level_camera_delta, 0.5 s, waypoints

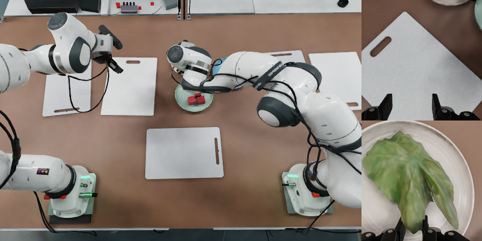R 48 1009 694, 23 87 43, 84 -40 37, 25. L -300 835 580, 22 96 19, 67 -1 -74, 55. Camera 1038, -1 93 36, 100 1 0

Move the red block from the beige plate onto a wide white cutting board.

R497490504500499500475 L560516524503496498501
